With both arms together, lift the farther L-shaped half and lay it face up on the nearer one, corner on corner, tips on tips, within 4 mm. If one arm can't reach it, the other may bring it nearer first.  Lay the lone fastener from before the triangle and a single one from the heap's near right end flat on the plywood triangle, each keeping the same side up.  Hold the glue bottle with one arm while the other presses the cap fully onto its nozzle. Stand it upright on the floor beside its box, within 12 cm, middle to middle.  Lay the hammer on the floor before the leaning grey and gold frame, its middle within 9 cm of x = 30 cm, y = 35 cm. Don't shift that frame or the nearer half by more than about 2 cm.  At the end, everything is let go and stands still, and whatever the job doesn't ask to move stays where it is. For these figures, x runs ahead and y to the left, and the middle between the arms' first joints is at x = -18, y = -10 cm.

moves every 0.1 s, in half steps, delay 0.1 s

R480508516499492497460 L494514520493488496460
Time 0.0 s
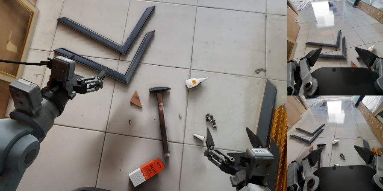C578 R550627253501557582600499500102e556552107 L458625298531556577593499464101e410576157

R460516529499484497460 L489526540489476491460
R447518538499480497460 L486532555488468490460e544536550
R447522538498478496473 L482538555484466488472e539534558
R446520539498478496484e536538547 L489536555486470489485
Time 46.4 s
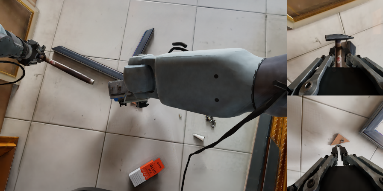C578 R491679278493600502482497598008e555539252 L394674322494597525544480588019e382561225

Re510512492 L478522500
L484514499
L490512501
L493516500
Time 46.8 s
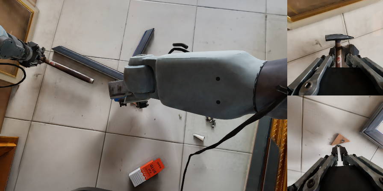C578 R491679277492600501482498598008e556540252 L391678322493597525542480589019e384563227

L494518498
L492516497
L494516498
L494510498
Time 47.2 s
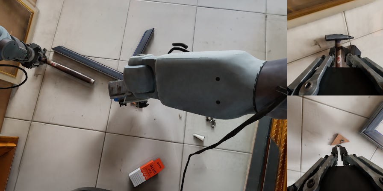C578 R491679278493600501482497598008e556540251 L391681322493597525542480589019e386564227

Re507510493 L494504498499498502522
Re507510493 L493500500500498500522
L494500498500500500518
L493504496499500502505
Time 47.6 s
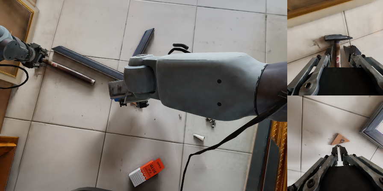C578 R491679277492600501482498598008e557541251 L392681323493597525541480589039e387564228

L492504495
L494504494
L498502496
L498502496
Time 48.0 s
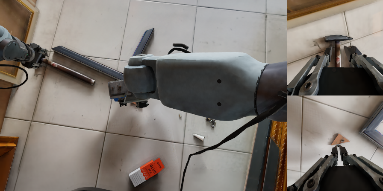C578 R491679278492600502482497598008e557541251 L391681322493597525541480589039e387564228

hold
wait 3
R494508498
R491512496
R489512495
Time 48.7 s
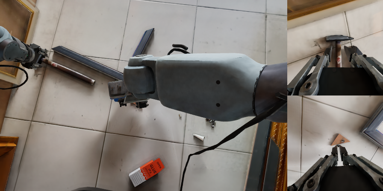C578 R490680277493600501482498598008e556542250 L391681322493597525542480589039e387564228

R489512498
R492508502
R496508502
R499512502e500518488
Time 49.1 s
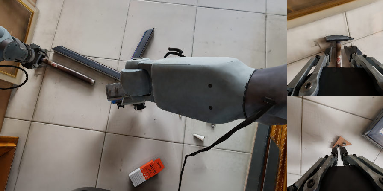C578 R489682277493600501482498598008e554544249 L391681322493597525542481589039e387564228

R497514501e499522487
R498510499500502500507
R501502503503502499507
R498500503502500501506
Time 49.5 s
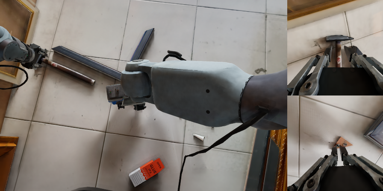C578 R489684277493600502483497598013e554547248 L391681322493597525542481589039e387564228

hold
hold
hold
hold
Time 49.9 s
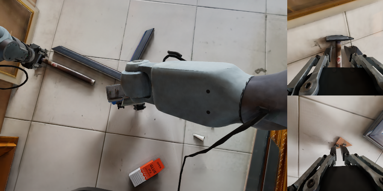C578 R488684277492600502482497598015e555546248 L391681322493597525542481589039e386563227

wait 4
R500486500 L501488498
R503474499 L501474498
R508464503498512499500 L524466492504508498500
R511462505496522500500 L546464484509518497500
R513470509493530500500 L562474473509526497500
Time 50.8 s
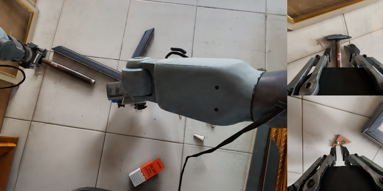C578 R490679276493600501488498599015e558544249 L392676320493596526545479587039e382562224

R519476512492534502500 L568478472509532497500
R520482513492536502540 L570484472512534496488
R526484514493536500540 L567488469511532498488
R530486519495534497528 L568492465509532497491e484496466
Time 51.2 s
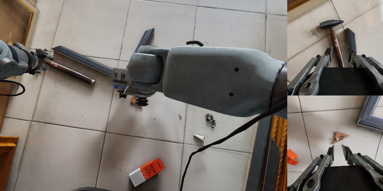C578 R493674278491599495517506598045e561540250 L405672314502594535564472572030e375559216

R531488515492534497509e496458521 L570490469509532497500e486496470
R531488515492534497500 L565490468509530497500
R532488520495534497500 L566488471512532496500
R532490516494536498500 L567492467509532497500
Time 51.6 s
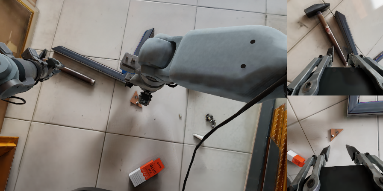C578 R498672280490599491542512590054e561533254 L418670308512590542578465552028e372557211

R534490514492536497500 L566494464508532498500
R535492515492536497500e505476508 L567492469511532498500
R533492519494534498500 L567494467509530497500
R532492516493534500500 L566496464509530497500
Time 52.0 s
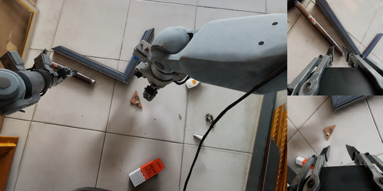C578 R503670282487598488564517574054e563529255 L430669302523587544587461531028e370555209

R532492513491536499500 L565496466509532497500e499502487
R532492516492536497500e504482505 L563496464508532498500e500504488
R532494516492536497500 L564494470509530497500
R534496517494534498500 L569494470509530497500
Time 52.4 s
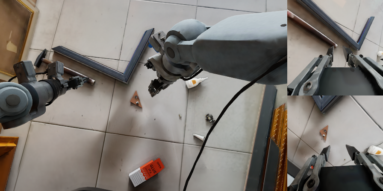C578 R508669284483597485582522553054e565526255 L443668296534583544591459507028e369555207

R534494514492536497500 L565498466509530497500
R532494513491536499500e509488501 L568494468509530497500
R534494514491534499500 L564494470509530497500
R535496515492536497500 L568494472509532497500
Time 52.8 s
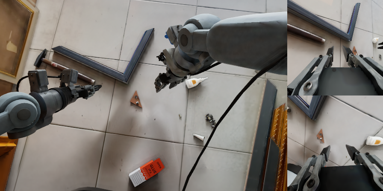C578 R513668286480596483592525531054e567525255 L453667290543580542590458486028e369555207

R535496515492536497500 L564496470511530498500
R530496512493536500500 L566496471511530498500e513514501
R532498513493536500500 L567496469509530497500
R530498512491536499500 L564496470509530497500
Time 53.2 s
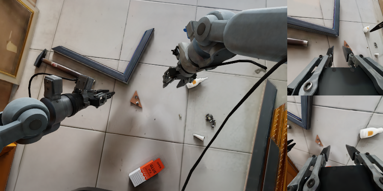C578 R520667290475595484597525500054e571525253 L468666283555575536582459460028e372557209

R527498510491536499500 L559500471508530498500
R527498510491536499500 L561500472508530498500
R528500511493536500500e543534466 L561500472511530498500
R527500513493536500500e548542459 L561500472511530498500
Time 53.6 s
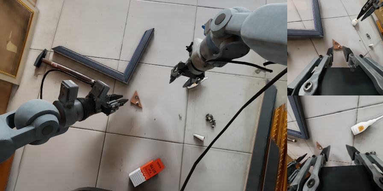C578 R526667292472595485594523474054e577528249 L480666277563572529570462439028e375559212

R521498511491538503500 L561500472508530498500
R517498514491536503500 L561498475510530499500
R525500513492538502500 L559500474511530498500e525520513
R523502512492540502500 L560500470509530497500e527520513
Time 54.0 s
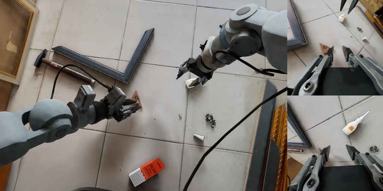C578 R532667294468594487583521448054e585537241 L493666271570569519553467422028e379562217

R519500512492538502500 L558502473510528499500
R519500512492538502500 L560500477510528499500
R521502511491538503500 L562500473509530497500
R523506512491538503500 L558502476511530498500
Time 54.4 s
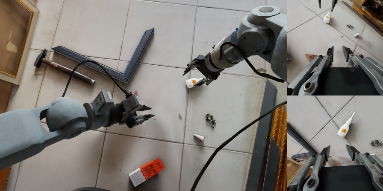C578 R536668296465593489568517429054e588546232 L504666265573567510537472412028e384565220

R525508513492538502500 L557504475510530499500
R524508511492538502500 L561502472510530499500
R523510508492538502500 L561502475511530498500
R519520507493534500500 L559504474511530498500
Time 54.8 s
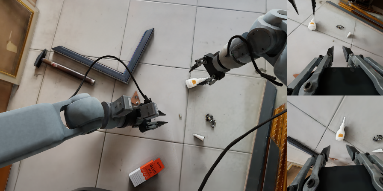C578 R542670299462592494543512411054e587554226 L518666258575566497513480403028e393568227

R516528505493530500500 L558506476510530499500
R505518503496516502500e478530486 L558506476510530499500
R500506500e483526486 L558506476513530499500e554516523
R494498501 L557508475512530500500e558514521
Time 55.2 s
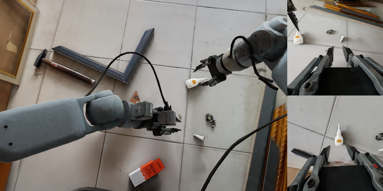C578 R545674300462592496531509405054e585558223 L530667252574566485490489401028e403571233

R494496501 L558508476508528498500
R496498500 L534504491506516499500
R496498500e483522489 L524510492506514502500
Re478526486 L527512487506518502500
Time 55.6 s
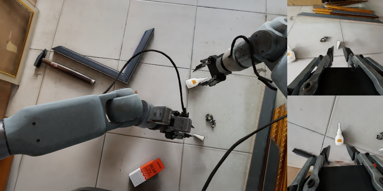C578 R546674300462593496532509406054e584560222 L538669248571567477475494403028e413573237

R492498502 L537506486506518499500
R502500501 L519508496504510500500
R506500502 L514510497504508500500
R504500500e479522489 L515512495503508499500
